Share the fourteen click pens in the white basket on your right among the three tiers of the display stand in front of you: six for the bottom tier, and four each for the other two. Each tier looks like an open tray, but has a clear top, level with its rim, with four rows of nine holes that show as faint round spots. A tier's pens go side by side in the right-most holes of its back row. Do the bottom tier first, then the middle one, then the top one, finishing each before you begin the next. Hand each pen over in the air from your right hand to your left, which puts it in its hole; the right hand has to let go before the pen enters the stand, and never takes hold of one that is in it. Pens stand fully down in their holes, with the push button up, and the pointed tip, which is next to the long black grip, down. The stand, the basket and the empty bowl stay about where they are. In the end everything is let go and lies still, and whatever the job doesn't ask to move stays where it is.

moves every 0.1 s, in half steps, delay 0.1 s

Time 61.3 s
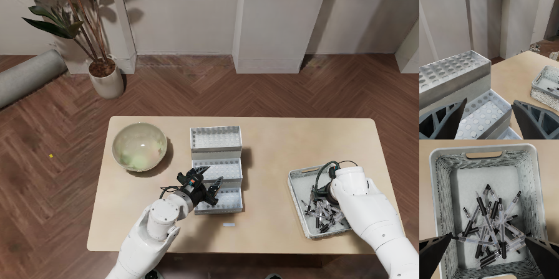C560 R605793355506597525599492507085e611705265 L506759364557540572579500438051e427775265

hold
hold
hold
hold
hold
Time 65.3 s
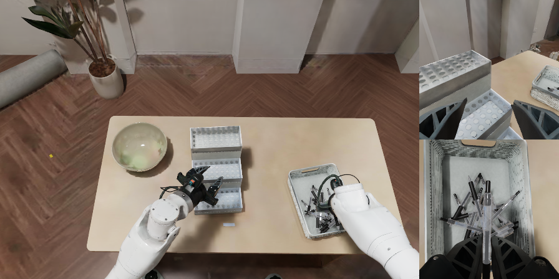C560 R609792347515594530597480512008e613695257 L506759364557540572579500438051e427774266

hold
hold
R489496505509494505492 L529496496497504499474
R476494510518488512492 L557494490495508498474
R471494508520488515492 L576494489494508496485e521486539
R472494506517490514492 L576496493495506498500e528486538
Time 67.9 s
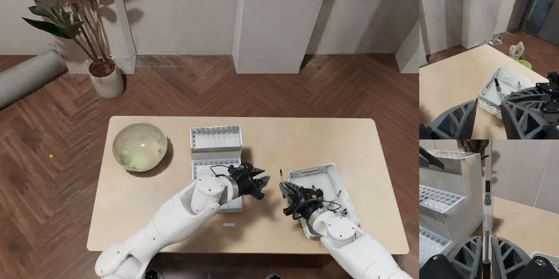C560 R563781365453538580587501550009e618709251 L548763364576547545560478423025e439757291

R484500503511494506492 L504500505498502501500
R486500502509494505492 L505502502498504501500
R489496500510494507492 L509500500497504499500
R492492501512494508492 L511500500497504499500
R492494501514494507492 L512502497496506500500e498476514
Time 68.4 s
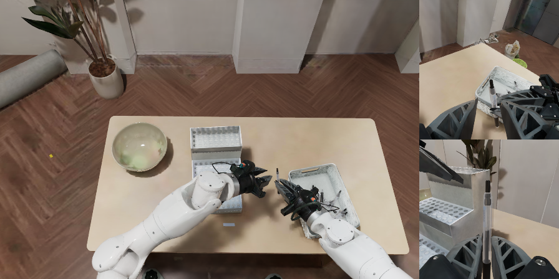C560 R560778366447526581583500555009e617710254 L550763364577548542557476422025e437752294

R494496501511496506492 L510502498496504500500e493472514
R497504497
R499504498
hold
hold
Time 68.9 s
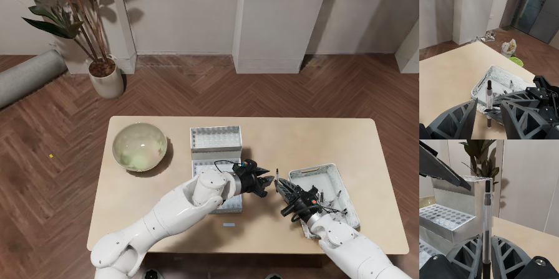C560 R559778366444519581582500557009e616712255 L551763364578549539556474421025e438749296

hold
L517508508
L534514518502502499500
L543518514
L537518514
L529514511
L523510507
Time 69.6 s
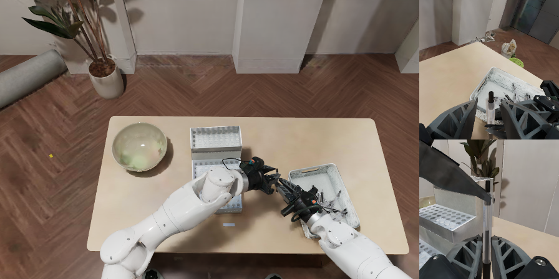C560 R559778366444519581582500557009e616712255 L558767368579548539555474421025e444748297

L513502501499500498475
L505498498499500498475
L501498497500500500488
L500500500500500500491
R499500498500500500514 L500500500500500500491
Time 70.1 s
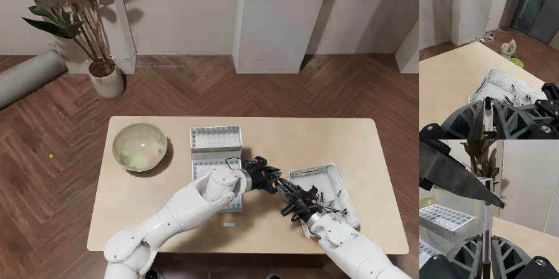C560 R559777366444519581582500557009e617712255 L560768368579548539555474421010e446747298

R501500497500500500513 L500500500500500500491
R509498485500500500510
R517494475
R544500470489502496500 L482506499503500501491
R563504470483502490500 L464514498505498502491
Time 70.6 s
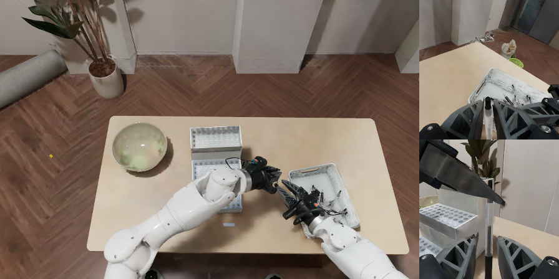C560 R561778363444521580582500558020e618712251 L560768369579548539555474421010e445748297

R561494480488504492500 L463516496
R561500490489504494500 L466516493503498501491
R566512495486502493500 L464516492503498503491
R574516500485504491500 L459518492503498503491
R573520503482504488500 L459516492503498503491
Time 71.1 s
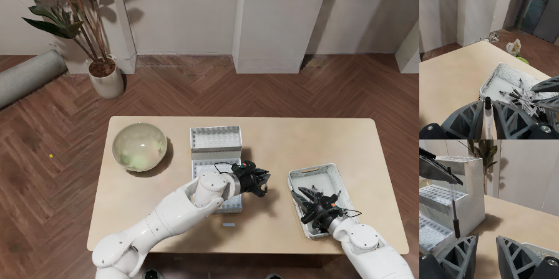C560 R576781358447536576582502557020e621712241 L550771368577548543557478421010e437750295

R574526505479504487500 L457518491506498504491
R549514507487502490500e500504504 L473512492
R541516508487502490500e500504509 L475512493503498503491
R547528503477504488500 L471512493504496505491
R550532504474504485500 L467516495504496505491
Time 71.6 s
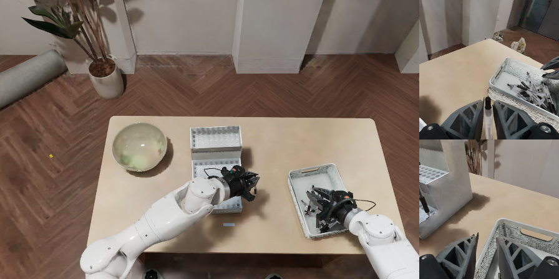C560 R590786359453553570584504554020e620712243 L541774367575548546560483422010e429751292

R540518511478502486500 L473514494506498504491
R533516510478502484500 L477512497506496504491
R527518508476502484500 L479512498504496505491
R521514508478502484500 L484510498504498505491
R518514507478504484500 L485510500506498504491
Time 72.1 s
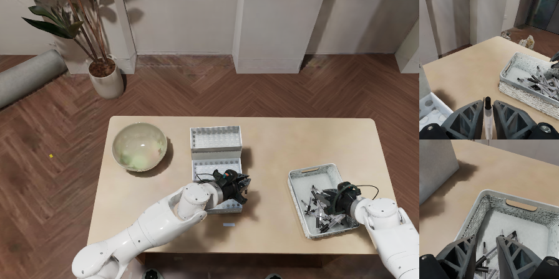C560 R600792360463573557586504551020e618708251 L535777367571549551563489423010e424752289

R514512507476504484540 L487508499506496504491
R511510506476502484540 L488510499504496505491
R510510507478502484536 L491508500506498504491
R509514505478502484517 L491510504506498504491
R503510503487502490507 L496508502
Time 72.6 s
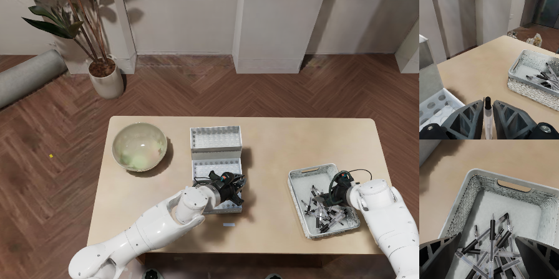C560 R604796361475588541588503547066e612703262 L531779368567548556566496425010e422753288

R503510503487502490500 L498506501502498504491
R508514499479504487500 L496508506504496505491
R502510504485502491500 L499506503
R500512504487500490500e477508532 L503506501503500503491
R504516498479504487500e468508540 L501506506503498503491
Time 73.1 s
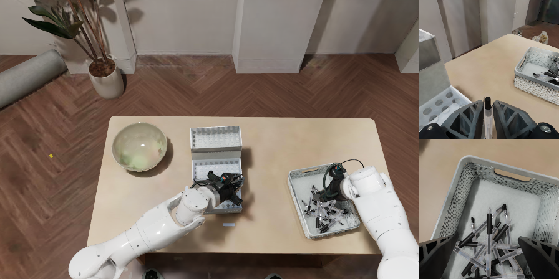C560 R605798361484594529589501545070e606702271 L530780369564548559568500426010e422753288

R497512503485502491500 L502506505
R497506503496500495500 L504502500
R504504498 L504500498
R503502497 L504500498
L504500498
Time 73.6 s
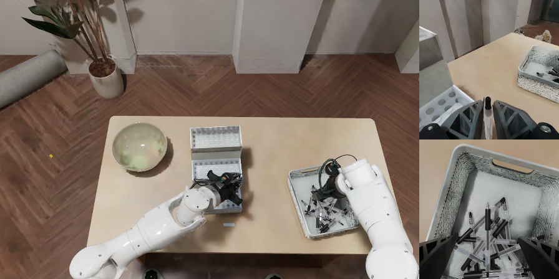C560 R605800362489597522590500544070e602703276 L529781370563548560568502427009e423753288

L504500498
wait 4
R493526510500500500460 L502504499
R487554521500498500460 L501512497501500502491
R486548513497498499463 L501510497
R488546507497500499482 L501514497
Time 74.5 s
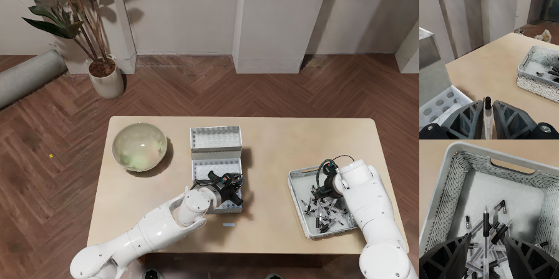C560 R604805364490597522590500544032e600707279 L530782370563548560568502427009e423753288

R491548515500500500494 L500516500
R491548510 L499524498
R492538506 L499526498
R493526505 L499532498
R493522505 L500536500
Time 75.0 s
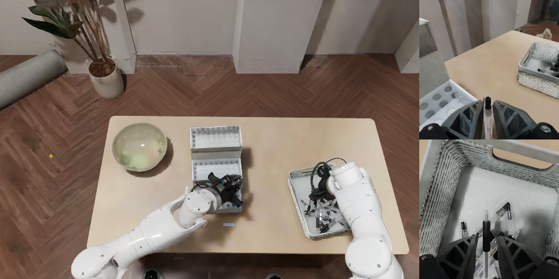C560 R603815366490597521590500544021e596713283 L530786370563548561568503427009e423754287

R495514504 L499536498
R495508502 L499536498
R495500502501498502480 L499526498
R496498502501498502480 L499518498
R499480503502500499491 L499510498498500501514
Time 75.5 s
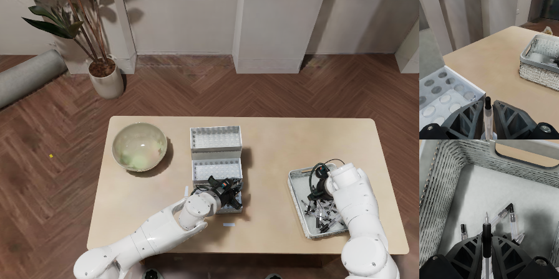C560 R602817366489597521590500544009e595715284 L530793370563548561568503427010e424756286

R500464504502500499492 L501508497498500501507
R501442506500500500492 L494496492
R502432505 L486486484
R503422503 L479474483
R505420498 L477470482
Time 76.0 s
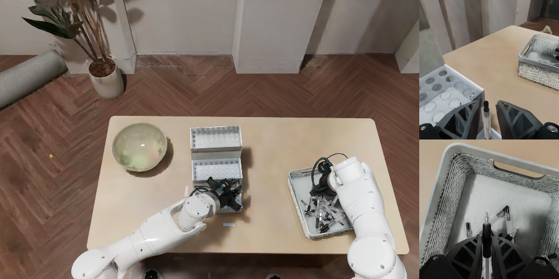C560 R602806366490597520590500544009e597709282 L529791368563549560568503427017e422755286

R505432496 L480474485
R506450480508502492492e538466453 L483474486e483504486
R509468466510504487492 L485476487e485504487
R502472464509502490492 L486476489
R499474474507502490492 L487482490
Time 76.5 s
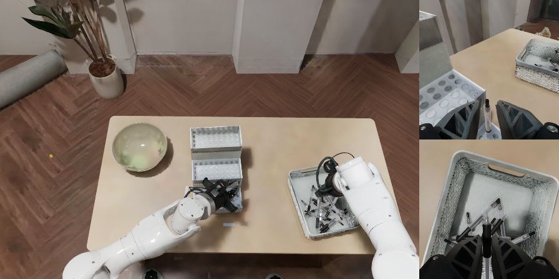C560 R605794361498597524590492542009e604700273 L525784365563549560568503427017e418755283

R497482484505502496492 L491488495
R498490486505502496492 L495496498
R502498484505502491492e505480482 L496500500
R497498484506500493492e502476486 L496502500
R501494488505500491492
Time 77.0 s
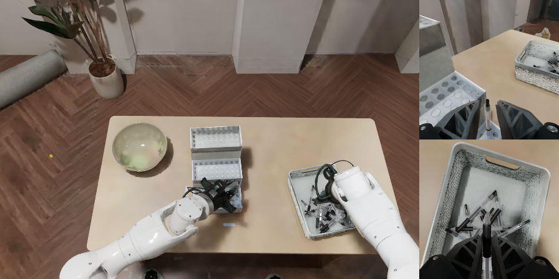C560 R605792356505596528590483539009e609697266 L524782364563549560568503427017e416754283

R500494489505502491492
R500500485503502492492
R497500488505502496492
R498498495e495482498
Re491482504
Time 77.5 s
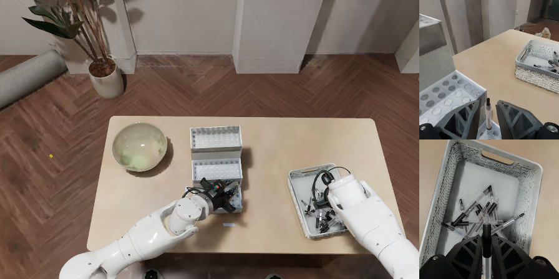C560 R606792353512594532590476537009e610696262 L523782364563549560568502427017e416754283

R502494504
R497496503
hold
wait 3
R498500501493454484492 L509488496500500500508
R500500500488410468492 L521476493499502498508
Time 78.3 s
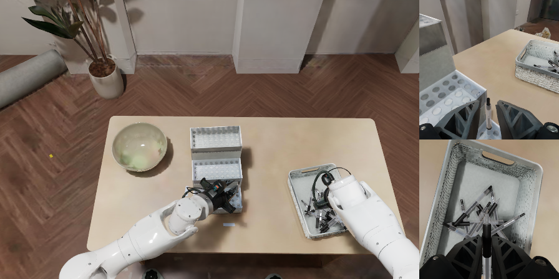C560 R606792353512594532587474542009e609693263 L523782364563549560568502427018e417754283

R502498499486396463492 L535464491498504496505
R504496498486396463492 L536458493
R502494499486398463492 L539458494499504498500
R504496498486400463492 L540462496
R502496499487398464492e487484506 L535468500498502496500
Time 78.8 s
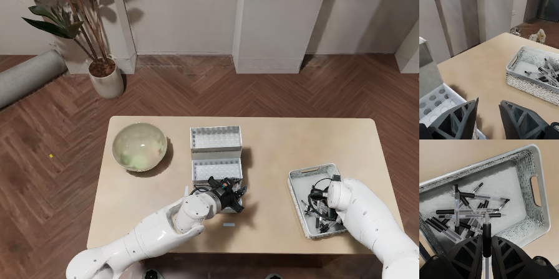C560 R605792353512594532506467594009e602684267 L531775362564550558567500426024e421754286

R504498498487400464492e492490501 L532472499
R502500499487400466492 L529476502499504498500
R500500500487398464492 L529478502
R488498503503430481492 L525482502498502496500
R476498506516460502492 L527482501
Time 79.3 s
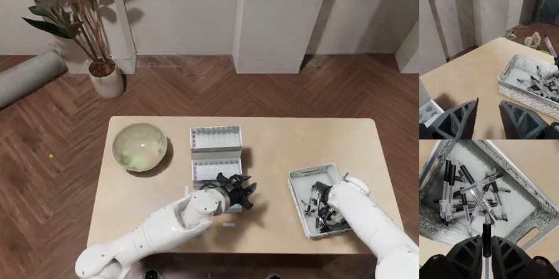C560 R605792354511594534421488560009e599680268 L538770361567550556565498424024e427753289

R471500504519470509492 L523484503497502499500e512482517
R468500507521472508492 L521484504497504499500e508478518
R462502508523472507492e535522469 L518486505
R458504508522470506492e532524473 L519490503499504498500
R450504511523472507492 L520494500
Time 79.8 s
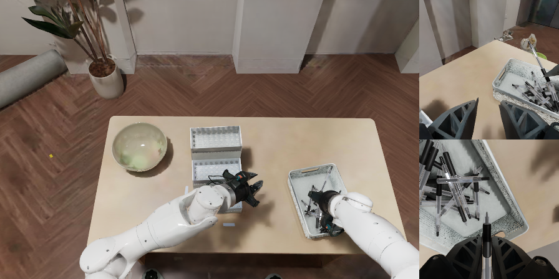C560 R597792356495586551407477529009e604682262 L543766362569550553563495423024e430750292

R448504512525472507492 L516494502497502497500
R448510510526472504492 L515494500e505484511
R449512507525474502492 L514492502499502498500e503480512
R448514505525474502492 L511492504500504500500
R447512508525474502492 L510496502
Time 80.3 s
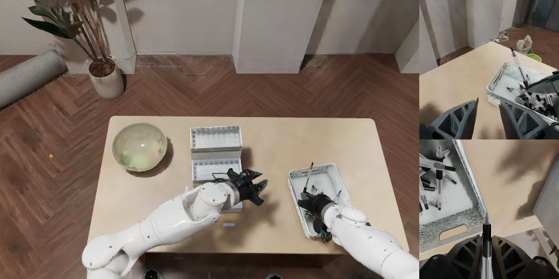C560 R584792360477571567404471498009e608688260 L546765362571549551562492422024e432748294

R449514507527474501492 L512496501497502499500
R449512509529476501492 L513496501497504497500
R450516507528478499492 L512494503
R450514507528478499492 L511494504499502498500
R470514500515486500492 L509494500
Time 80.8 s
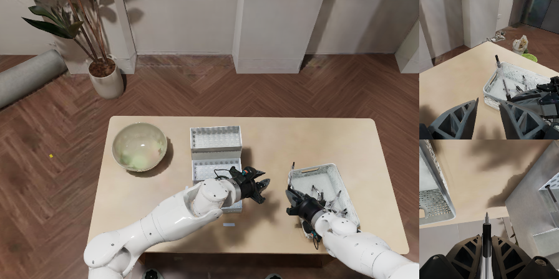C560 R570793364461551576408477469009e609695265 L548764363572550548560490420024e433747296

R476512500514490498492 L507496501e500484509
R471502508523486498492 L510496502499502498500e500482509
R473506503517488499492 L504498505
R480508500516490497492 L504498505498502501500
R480500504519490498492 L507498501
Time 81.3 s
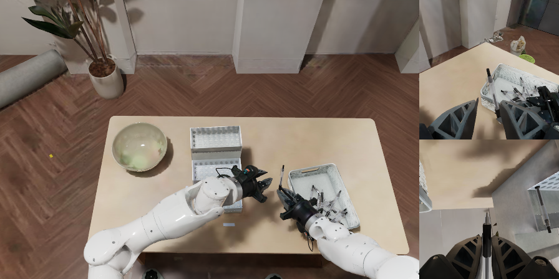C560 R563793365453538579412484455009e607702270 L550764363573550546559488420024e433745297

R484502503517490499492 L507496501
R487502501513492499492e504528500 L506498499499502498500
R490498502517492499492e507530497 L509498500
R497492503522492499492 L508496503
R497496499523492497492 L509496500499502498500
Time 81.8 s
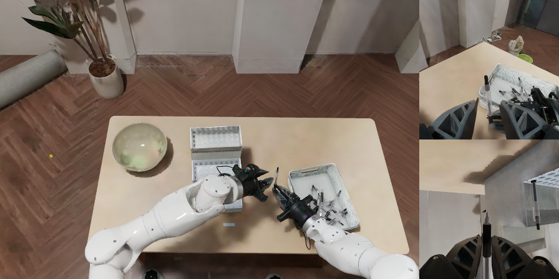C560 R559791366446526580416494445009e607708271 L551763363574550545558487419024e434744297

R497498499513496499492 L506498499
R497504499e508514492 L504498500e500490504
Re509510490 L504498500e500490504
R505500502
hold
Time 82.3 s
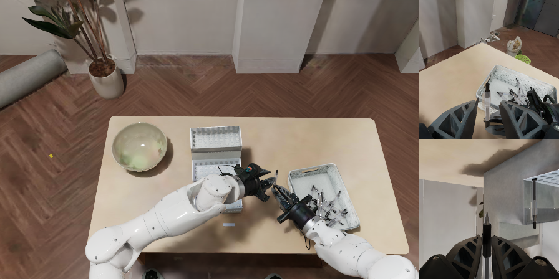C560 R559791366444520580418499443009e607711271 L552763363575549544557486419024e435743298

hold
hold
hold
L515508509
L530518518
L538522516502502499500
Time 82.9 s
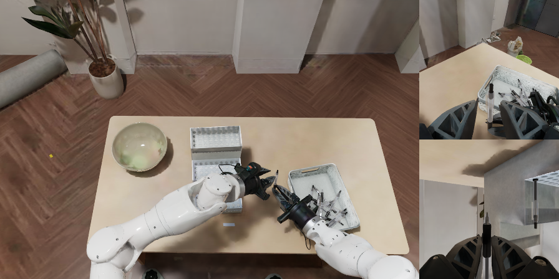C560 R559791366444520580418499443009e608711271 L553764365575549544557486419024e436743298

Re513514481 L535520515
Re516516478 L527516512
R506500499 L521512508
L511504504501500502476
L504500498501500502476
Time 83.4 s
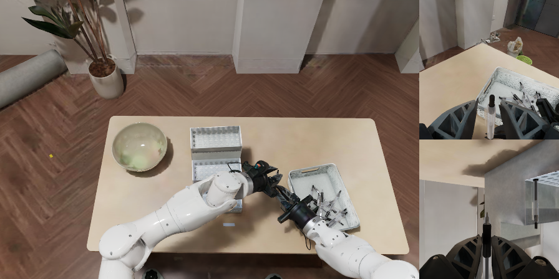C560 R559791366444520581418499443009e609713269 L560768368575549544557487419018e443743300

Re511510484 L501498497502500499489
Re509510485 L501500497500500500491
R501500497500500500514 L503500497500500500491
R501500497500498500513 L503500497500500500491
R510496487500498500510
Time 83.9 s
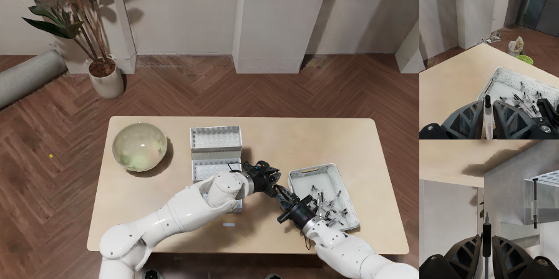C560 R559791365444520580418499443015e611714267 L560768368575549545557487419009e443743300

R521494478
R540496467488506499500e535494435 L484506498
R557496462476510500500e543488413 L464512498503498501491
R556484473482510504500 L460514502
R559486485486510502500 L462514499
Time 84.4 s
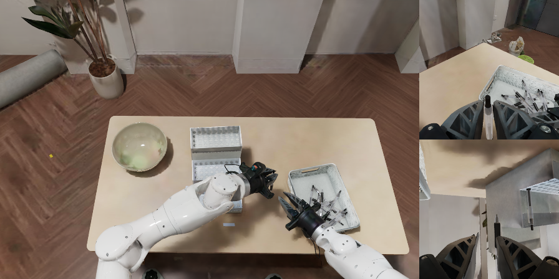C560 R567792358446529579416493446020e616712256 L556769368575548546557488419009e440743299

R565498484481510502500 L457514497501498502491
R575500482481512502500 L450516496
R549494492489508500500 L470510496e476516486
R550496495487508499500 L471510498503498501491e478516486
R560506491480510500500 L464510494503496501491
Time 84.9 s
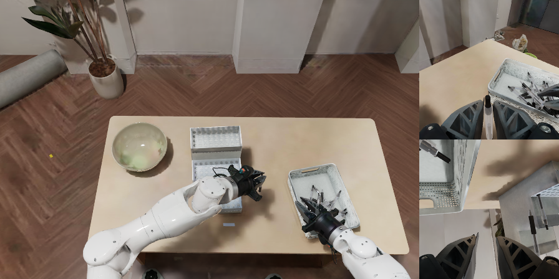C560 R581793353452541577413484454020e620711244 L547772367573549547558490419009e432745296

R565504493482512499500 L462512497
R561504495478514499500 L462510499503498501491
R567508494473518499500 L458510499503496501491
R565506498473522499500e503510477 L458514499
R556508499473522499500e501508488 L463512496503496503491
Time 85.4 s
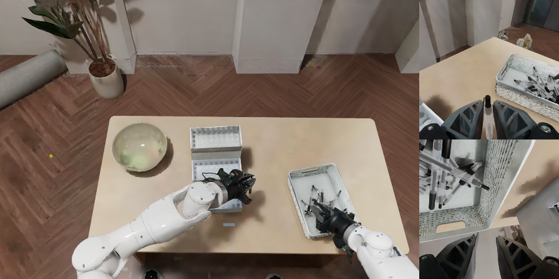C560 R596797351462559571408476471020e621712238 L538775366572549550561492421009e425747292

R546508500473522499500 L467510499503496503491
R542514497471522498500 L471510499503496503491
R533508501472522497500 L475510502
R529504502474522496500 L478510501503496501491
R523504503475522493500 L481510502503496503491
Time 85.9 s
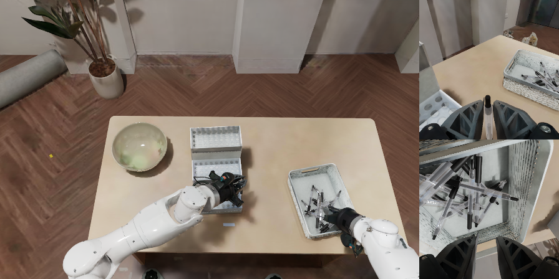C560 R607801349477577559404472498020e621710240 L531776366569548554563495423009e420747290

R521504504475524493500 L483510501
R512504503475522493540 L484508503502496504491
R513508501474522492540 L485508505
R512508501476524491536 L486508504503498503491
R510508502478524490517 L485510506503496503491e496510491
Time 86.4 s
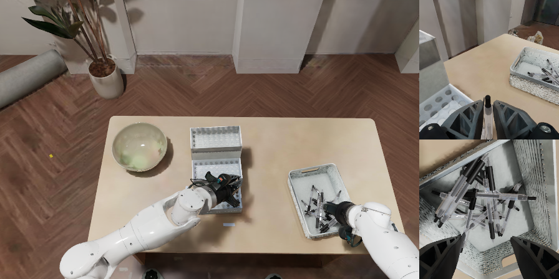C560 R612803349494590543406480527058e618705249 L528778367567549557565499424009e418748288

R503504503487512495507 L493508503e499510494
R502506504489512494500 L495506504
R509510500481522491500e481500541 L494504507503498501491
R502504505488514492500 L492504508
R500510504489514494500 L494506507501496502491
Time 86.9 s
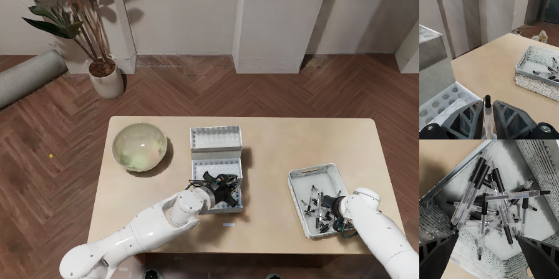C560 R614805349506595529411492546070e613702259 L526779368565548559567501426009e417749287

R504516498483524490500 L494508511501496502491
R498506505488514492500 L497506508
R494502507 L499504503
hold
hold
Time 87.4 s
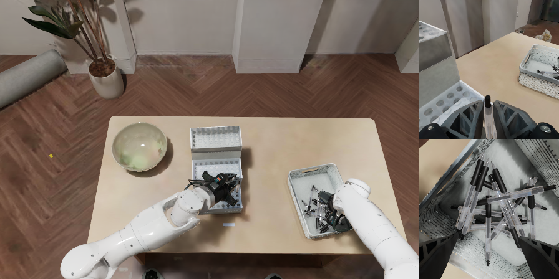C560 R615807349514597520417500556070e609702267 L525780369563548560568502427009e418749287

hold
hold
hold
hold
hold
R475510513499490507460 L500510500503500501491
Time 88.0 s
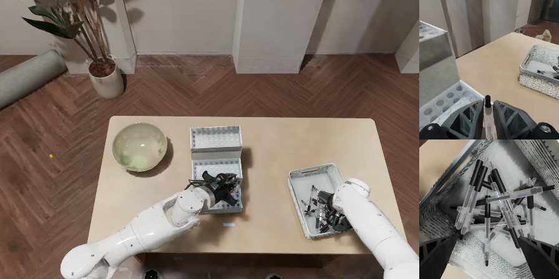C560 R614807349514597520417500556070e609702267 L525780369563548560568502427009e418749287

R450520526495480513460 L500518500
R464516518496486506461 L499516498
R467522519498488505480 L500512500
R452532525496486511492 L500512500
R454532525495486509500 L499514498
